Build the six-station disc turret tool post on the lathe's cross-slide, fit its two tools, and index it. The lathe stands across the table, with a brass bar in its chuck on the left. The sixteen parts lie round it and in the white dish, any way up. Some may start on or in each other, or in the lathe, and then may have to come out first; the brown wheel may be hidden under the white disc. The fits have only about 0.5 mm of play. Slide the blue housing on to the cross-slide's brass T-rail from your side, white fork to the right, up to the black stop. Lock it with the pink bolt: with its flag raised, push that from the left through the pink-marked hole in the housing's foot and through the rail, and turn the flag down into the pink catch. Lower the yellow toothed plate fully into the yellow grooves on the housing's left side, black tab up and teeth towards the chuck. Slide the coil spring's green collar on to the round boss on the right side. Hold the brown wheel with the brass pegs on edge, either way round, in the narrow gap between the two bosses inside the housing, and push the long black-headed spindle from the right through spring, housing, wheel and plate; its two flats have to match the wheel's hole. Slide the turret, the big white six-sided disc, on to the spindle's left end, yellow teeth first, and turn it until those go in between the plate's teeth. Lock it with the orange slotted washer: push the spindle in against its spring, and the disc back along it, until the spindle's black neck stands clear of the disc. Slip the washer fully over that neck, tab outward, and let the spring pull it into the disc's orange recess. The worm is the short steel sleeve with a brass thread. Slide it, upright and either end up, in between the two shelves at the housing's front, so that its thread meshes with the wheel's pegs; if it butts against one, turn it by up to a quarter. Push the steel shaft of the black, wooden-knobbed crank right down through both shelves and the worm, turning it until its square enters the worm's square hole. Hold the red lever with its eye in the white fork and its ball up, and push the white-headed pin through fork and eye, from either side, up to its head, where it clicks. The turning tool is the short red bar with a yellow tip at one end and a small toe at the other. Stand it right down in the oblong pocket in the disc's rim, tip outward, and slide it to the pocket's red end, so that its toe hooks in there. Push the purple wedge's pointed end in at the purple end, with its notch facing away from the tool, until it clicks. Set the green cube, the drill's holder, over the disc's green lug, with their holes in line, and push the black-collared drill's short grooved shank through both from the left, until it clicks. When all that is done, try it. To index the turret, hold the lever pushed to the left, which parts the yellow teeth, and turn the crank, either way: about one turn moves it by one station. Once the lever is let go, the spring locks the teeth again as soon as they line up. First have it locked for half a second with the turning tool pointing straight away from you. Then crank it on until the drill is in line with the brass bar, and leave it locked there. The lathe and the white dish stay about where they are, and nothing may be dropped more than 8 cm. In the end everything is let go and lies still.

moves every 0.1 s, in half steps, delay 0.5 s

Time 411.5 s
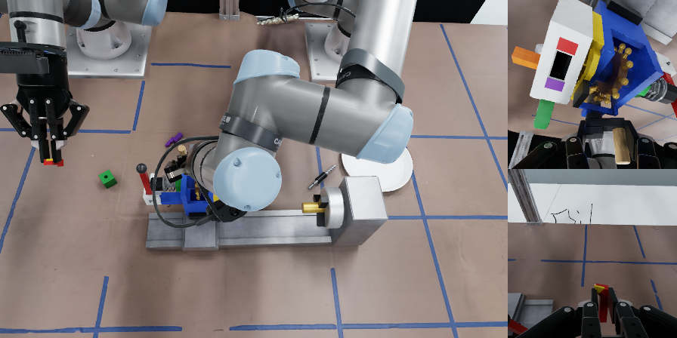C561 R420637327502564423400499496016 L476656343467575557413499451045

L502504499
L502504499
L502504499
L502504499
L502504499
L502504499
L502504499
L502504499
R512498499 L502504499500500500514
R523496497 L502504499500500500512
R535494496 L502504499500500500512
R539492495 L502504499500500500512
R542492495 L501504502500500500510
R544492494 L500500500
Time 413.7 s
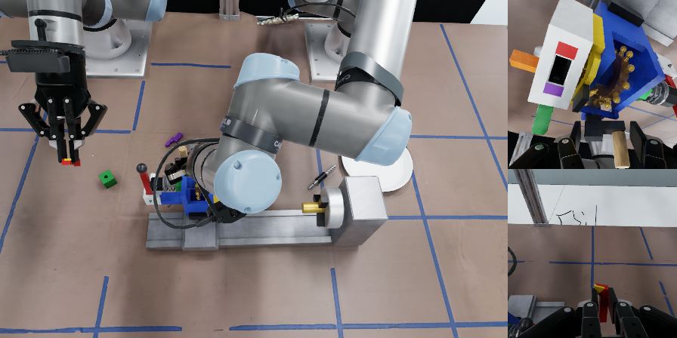C561 R429636326502564423400499496016 L476657343467575557413499451057

R546492495 L516464472
R545492493 L518466474497502500500
R546492495 L522472473496504501472
R546494495 L528476474496506501472
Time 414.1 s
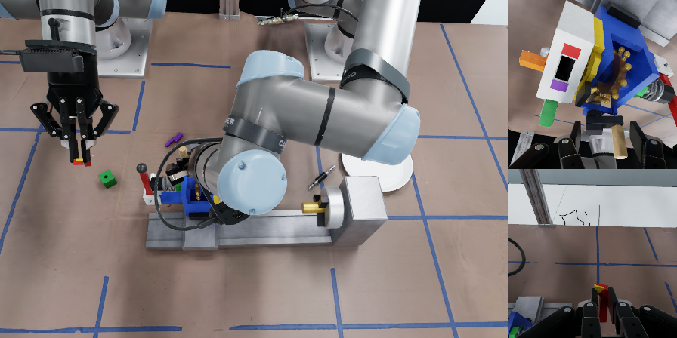C561 R434635326502565424400499496016 L477653340467575557413499451057

R548494493 L532480473495508504472
R546496495 L533484474495508504490
R546496495 L536488475494508505485
R546498495 L538490474492510503500
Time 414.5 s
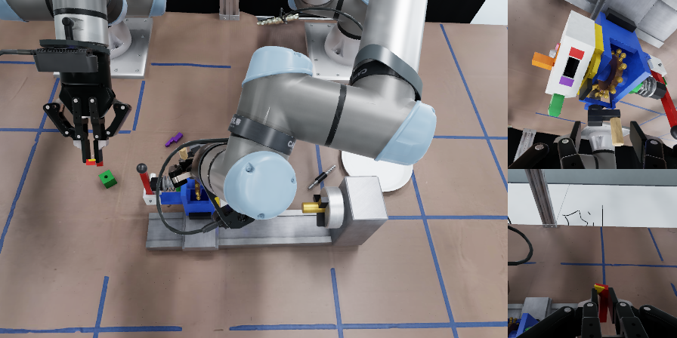C561 R440634325502565424400499496016 L479649337467576556413498451057

R546498495 L540492474492510503500
R545498493 L539492475492510503500
R546498495 L540494474492510503500
R546500495 L540494474494510505500
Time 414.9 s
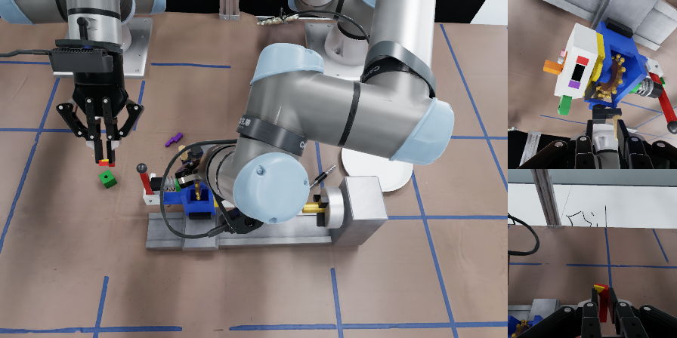C561 R445633325502565424400499496016 L483647334468576556411496454029

R546500495 L542494475492512506500
R546502495 L540494477492512506500
R546502495 L540494477491512505500
R546504495 L542494475491510505500
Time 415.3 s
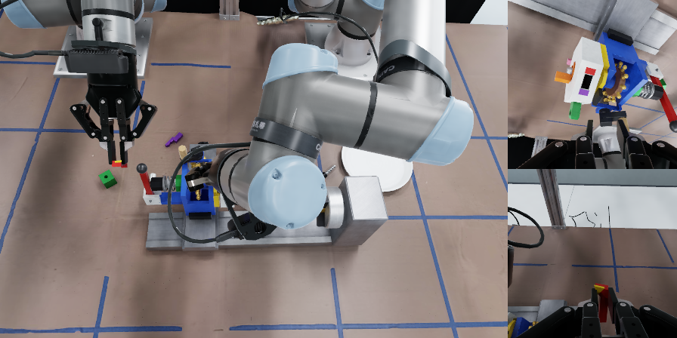C561 R451633324502565424400499496016 L488646331469578555410493458029

R548504493 L542494475492510503500
R546504495 L540494474492510503500
R546506495 L540492474492510503500
R546508495 L540494474492512506500
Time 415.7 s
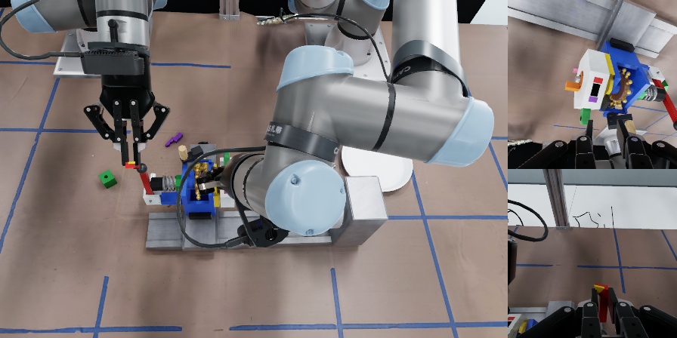C561 R456633324502565424400499496016 L493645328469579554408490462029

R546508495 L542494475492512506500
R545508493 L540494477492512506500
R545510493503500500490 L540494477492512503500
R546510495 L540494477492510503500
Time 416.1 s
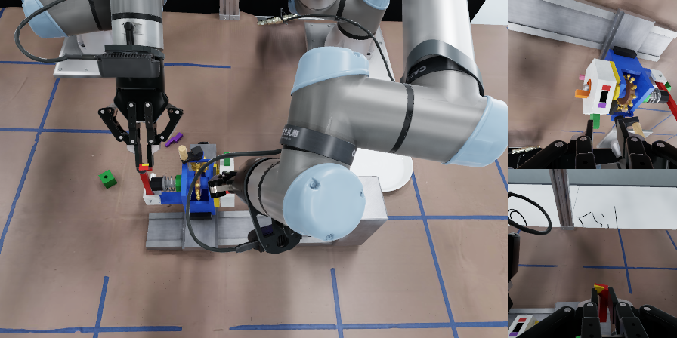C561 R462633323502565424400499496016 L498645325470580552407487467029

R546512495 L540494474492510503500
R545512496 L539496475492510503500
R545512496 L540496474492510506500
R546514495 L540496474492512506500
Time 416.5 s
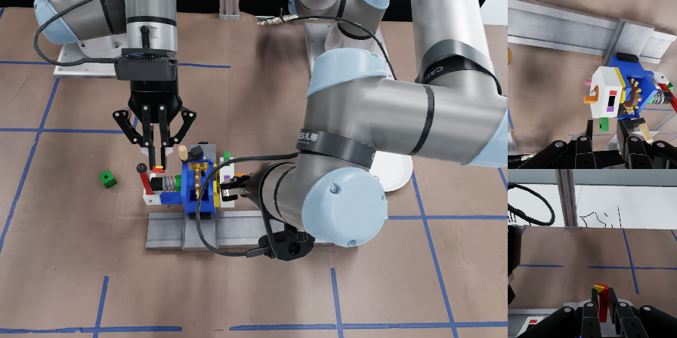C561 R467634322502565424400499496016 L503644322471581551405484472029

R546514495 L542494475492512506500
R544514494 L540494477494512505500
R544514494 L529496482494508502500
R545516493 L520498487496506501500
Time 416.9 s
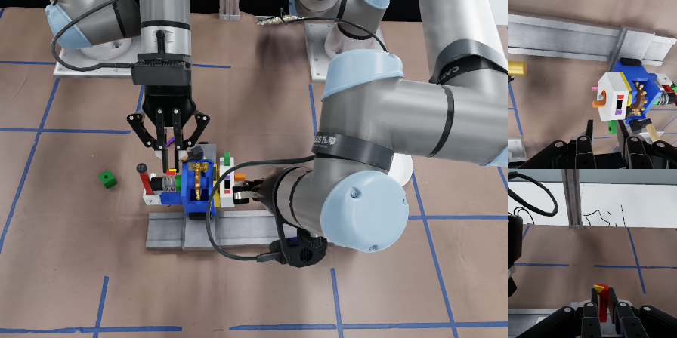C561 R472635322502566425400499496016 L507643319472582549405482476029

R546516495 L511498491
R544516494 L506500495
R545514496 L503500498
R544514494
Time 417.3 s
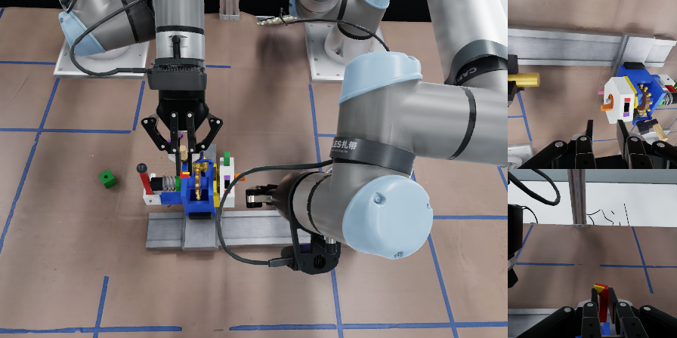C561 R478637321502566425400499496016 L512643316472583548404479482029

R544514494
R542514495
R535512496
R530514497
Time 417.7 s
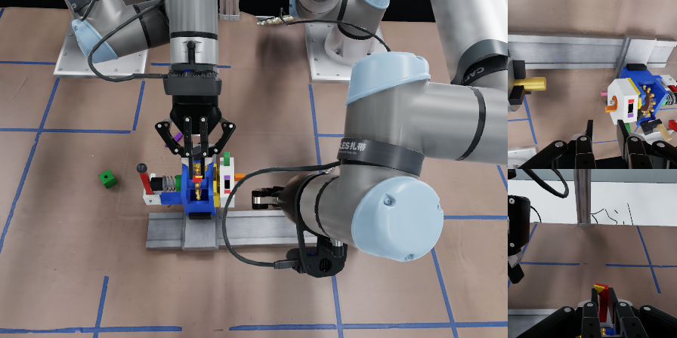C561 R483638321502566425400499496016 L514643316473584548404478483029

R529514498
R527514499
R524514499
R523512500
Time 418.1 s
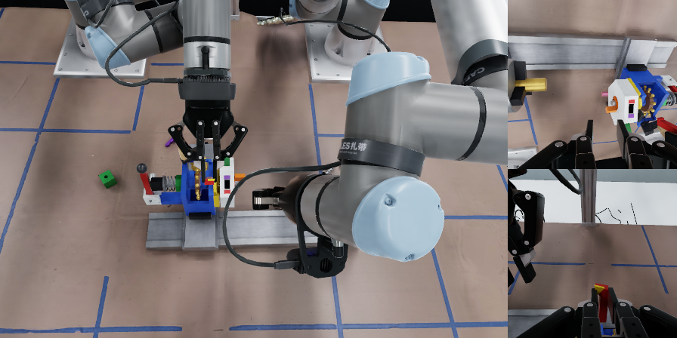C561 R488640320502566425400499496016 L514643316473584547404478483029

R522512499
R520510500
R516508501
R511510501
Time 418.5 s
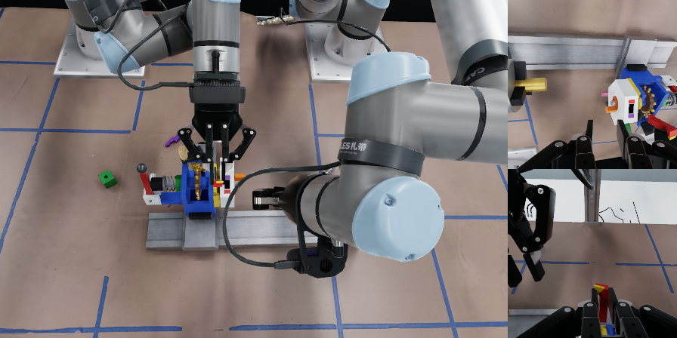C561 R491642320502566425400499496016 L514643316473584547404478483029

R507510502
R505510504
R504512505
R504512505
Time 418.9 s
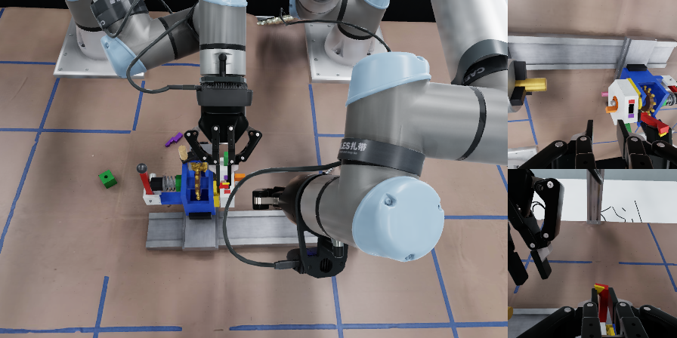C561 R493643320502566425400499496016 L514643316473584547404478483029

R502512506
R502512506
R501510504
R501510504
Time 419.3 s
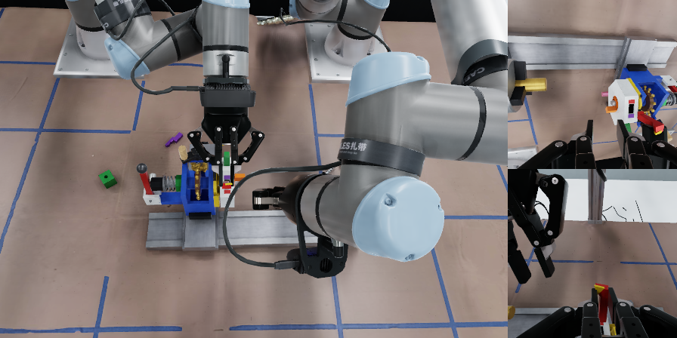C561 R494644321502566425400499496016 L514643316473584547404478483029

R502510503
R502510503
R502510503
R501510504
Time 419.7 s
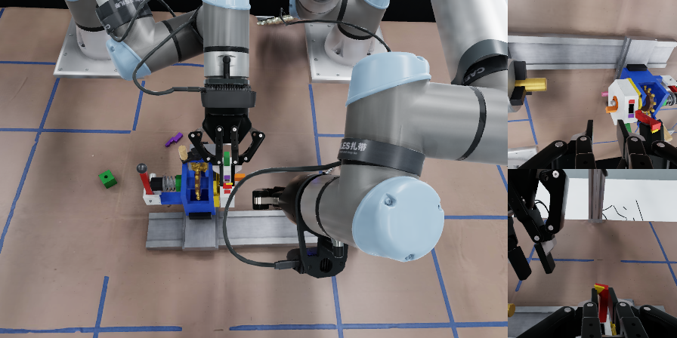C561 R494645321502566425400499496016 L514643316473584547404478483029

R501510504
R501510504
R501510504
R502508503
